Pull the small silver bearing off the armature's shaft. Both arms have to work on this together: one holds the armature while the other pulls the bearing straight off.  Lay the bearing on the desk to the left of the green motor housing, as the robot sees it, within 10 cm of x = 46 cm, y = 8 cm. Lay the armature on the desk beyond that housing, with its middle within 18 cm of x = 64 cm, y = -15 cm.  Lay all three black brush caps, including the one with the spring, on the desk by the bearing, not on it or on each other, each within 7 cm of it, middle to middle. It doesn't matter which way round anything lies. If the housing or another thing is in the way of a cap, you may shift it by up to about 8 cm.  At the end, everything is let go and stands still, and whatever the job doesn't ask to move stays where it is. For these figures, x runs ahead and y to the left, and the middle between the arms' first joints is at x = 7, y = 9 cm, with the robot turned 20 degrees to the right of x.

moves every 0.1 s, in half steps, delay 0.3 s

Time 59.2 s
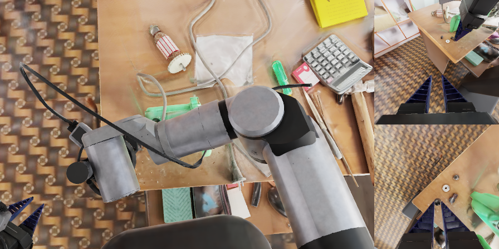C580 R461742274482597514560499580018e531649277 L419729249541565564585500447028e385629165

R498522498
R498518498
R500516498
R500514496
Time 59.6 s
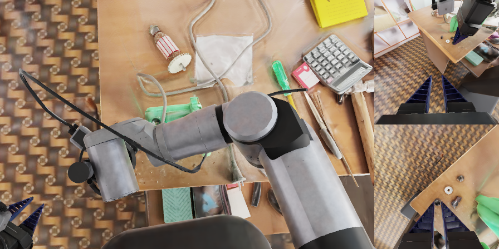C580 R461746274482597514559499581018e529652276 L419729249541565564585500447028e385629165

R500514498
R498514498
R498512498
R500506498500498500514
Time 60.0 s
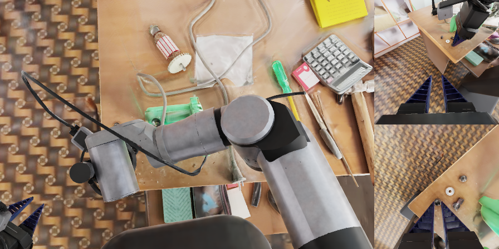C580 R461749274482597514559499581018e529653275 L419729249541565564585500447028e385629165

R500502498500498500514
R500502498500498500512
hold
hold
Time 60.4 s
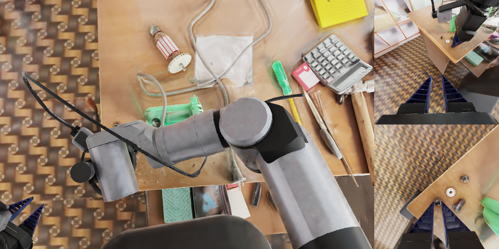C580 R461751274482597514559499581024e529654274 L419729249541565564585500447028e385629165

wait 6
R500476500
R500452498
R506428497502500502518
R513418491502500502518
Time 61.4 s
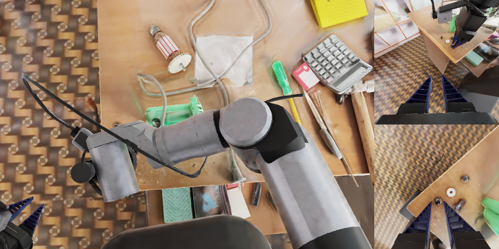C580 R461750273482598513558499582031e529653275 L419729249541565564585500447028e385629165

R515422489500500500511
R513430489
R510450495
R506468497
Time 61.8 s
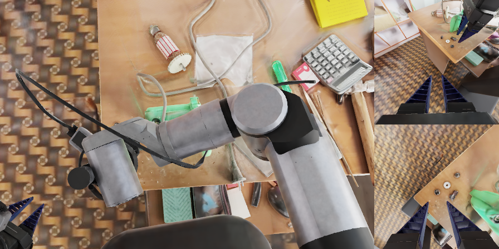C580 R463737272482597514558499581048e532647279 L419729249541565564585500447028e385629165

R504486500
R500494502
hold
hold
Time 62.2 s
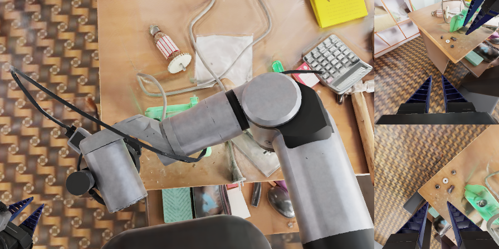C580 R465728270482597513558499582049e534643281 L419729249541565564585500447028e385629165

hold
hold
hold
hold
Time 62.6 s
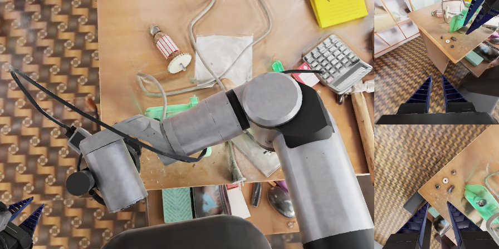C580 R465728270482597513558499582049e534642281 L419729249541565564585500447028e385629165

hold
hold
hold
hold
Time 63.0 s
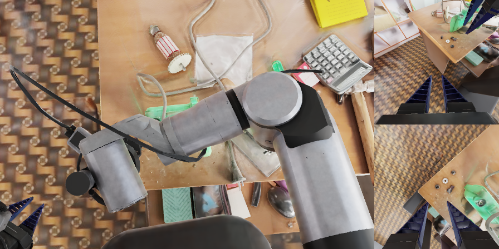C580 R465728270482597514558499582049e534642281 L419729249541565564585500447028e385629165

hold
hold
hold
hold
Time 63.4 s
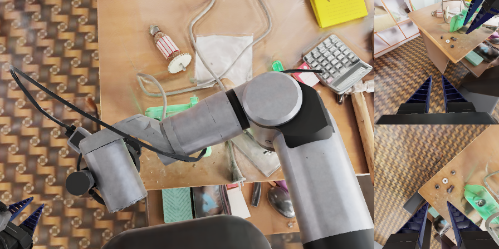C580 R465728270482597514558499581049e534642281 L419729249541565564585500447028e385629165

done
